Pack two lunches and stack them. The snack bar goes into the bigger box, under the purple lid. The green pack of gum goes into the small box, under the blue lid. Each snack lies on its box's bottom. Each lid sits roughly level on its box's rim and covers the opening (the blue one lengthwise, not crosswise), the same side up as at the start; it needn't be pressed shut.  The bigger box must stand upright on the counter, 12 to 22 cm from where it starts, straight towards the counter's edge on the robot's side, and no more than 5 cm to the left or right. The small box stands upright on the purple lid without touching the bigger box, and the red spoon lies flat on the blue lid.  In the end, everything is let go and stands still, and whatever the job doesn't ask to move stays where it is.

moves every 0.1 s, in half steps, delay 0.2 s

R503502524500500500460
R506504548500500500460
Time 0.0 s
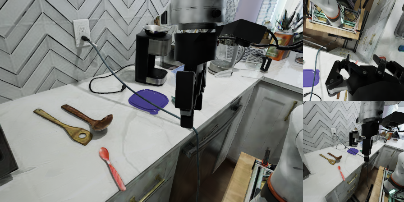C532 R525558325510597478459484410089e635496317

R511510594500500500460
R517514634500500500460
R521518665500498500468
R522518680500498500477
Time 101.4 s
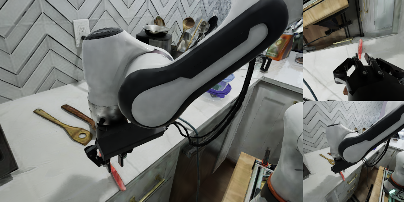C532 R483609337502600501417502445032e590491333

R488484493
R497492496
R504498500
R508502502
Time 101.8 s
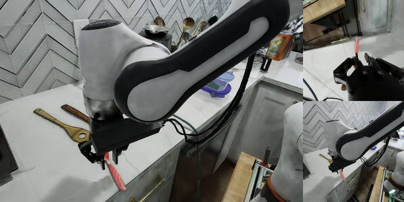C532 R479605336499600500416499445032e590491333

R508502502
R504502500
hold
hold
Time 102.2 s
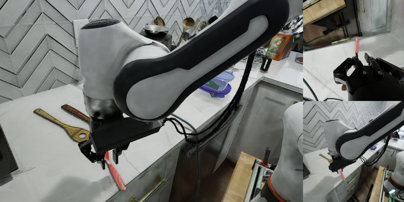C532 R480606336500600500416500446032e590491333

hold
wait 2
R503516506
R509530514500496500500
R511544517
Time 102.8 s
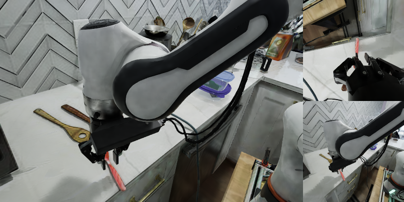C532 R480606336501600500416500445032e590492333

R510552519
R505552516
R502550513
R500544509502498505500
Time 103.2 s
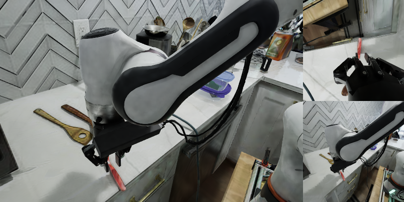C532 R482611338503600499417502444032e588492334

R500540509502498505500
R498528508502498505500
R498518508503498506500
R500500500500500500500
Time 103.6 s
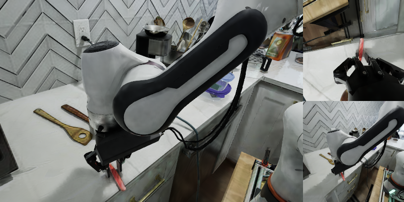C532 R482617338504600499417502444032e585493334

hold
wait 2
R500500500501500503468
R499502502503500504468
R500502504503500506472
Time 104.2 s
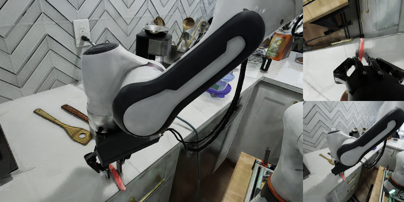C532 R482617338504600499417502444024e585493334

R500504504502500508481
R502504505502500508487
R502504505502500508487
R502504505503500506487
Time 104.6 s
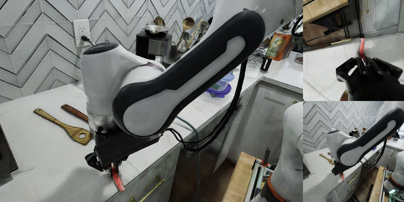C532 R482617338503600499417502444014e585493334

R502504505503500506490
R503504506503500506490
R504504505503500506490
R506504506
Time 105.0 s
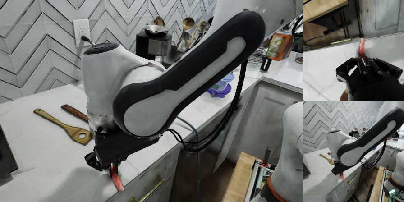C532 R481617338501600499417501444014e585493334

R506504506
R506504506
R506504506
R506504506
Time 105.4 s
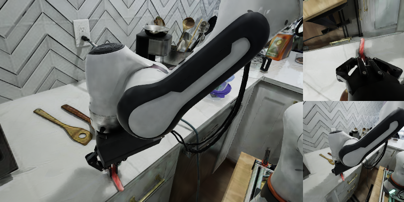C532 R481617338499600499417499444014e586493334

R505504503
R504504502
R502504501
R502504501
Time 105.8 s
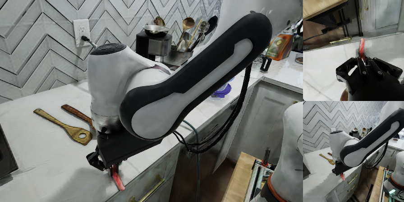C532 R482617339499600500418499443014e587492334

R502504501
R502504501
R502504501
R502504501
R502504501
R502504501
R502504501
R502480501
R502454501
R522418523
R541384547500496500490
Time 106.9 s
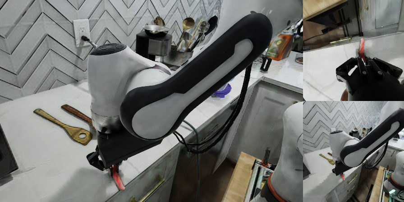C532 R482617339499600500417500444014e589492334

R569376582500492500490
R595382607499486502490
R614398622499484502490
R624408625500482504490
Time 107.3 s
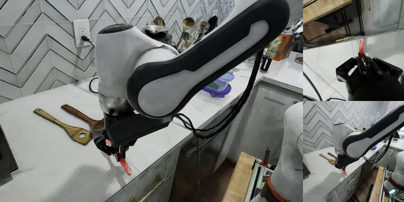C532 R489605349501600501418501443014e598491333

R626414621500482504490
R625414619500482504490
R623416618500480504490
R620418619500480504490
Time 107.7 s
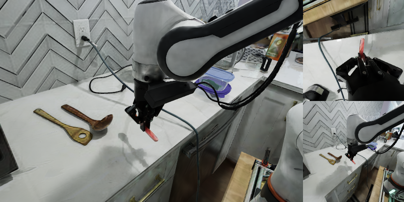C532 R507595370500600502421501439014e615490332

R619424620500480504490
R619430622498482504490
R618436624498482504490
R618442627498482504490
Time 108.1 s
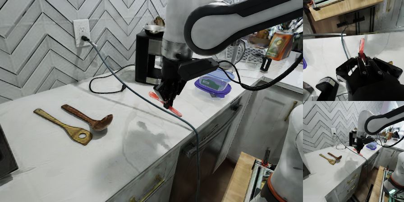C532 R526587390499600503425501433014e627492329

R618446628500482504490
R616448632501484503490
R616452636501484503490
R614454640499484502490
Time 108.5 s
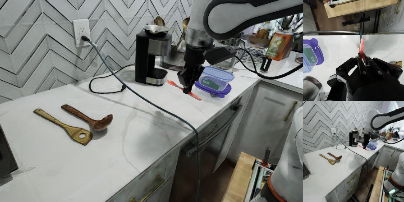C532 R547583412497600504430500429014e633494328

R614460643499484502490
R614466647500486500490
R614470651501486498490
R614472656501486498490
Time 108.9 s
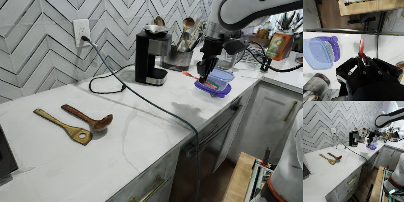C532 R565581431495600503434499425014e633494330

R606472654502486496490
R599472650504488497490
R569472625503490499490
R542472604502490501490
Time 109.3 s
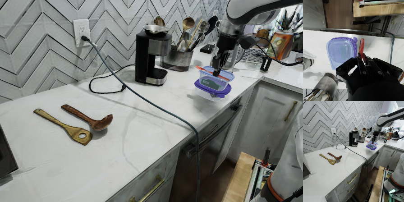C532 R582581448496600503437500422014e629493335

R512472575502492501490
R492470553503492504490
R483470536503494504490
R480470528503494506490
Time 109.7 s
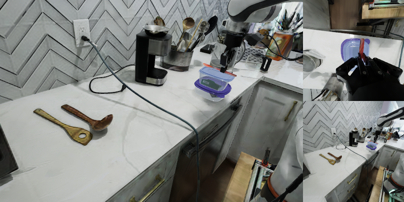C532 R590582458498600502438501421014e623492341

R482468525503496506490
R483468523503496506490
R487472520502496505490
R492484511
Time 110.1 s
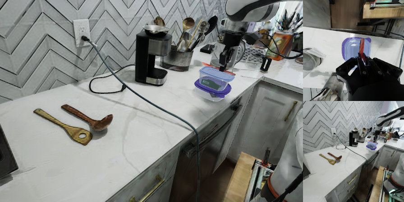C532 R589580459496600503439501421014e621491342

R495494504
hold
R501502494
R504500493
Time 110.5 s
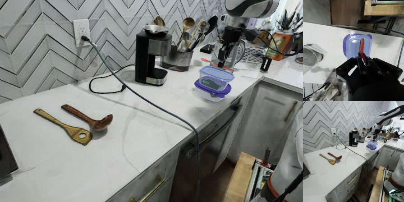C532 R587578462495600505440501420014e620491343

R503500495
R502498496
hold
hold
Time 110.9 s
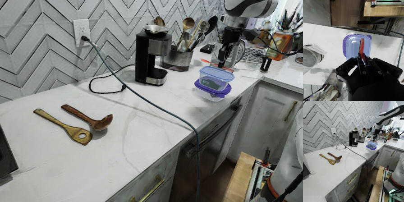C532 R588578461495600503440500420014e620491343

hold
R503514495
R507530495
R507538495
R506544497
R502542501
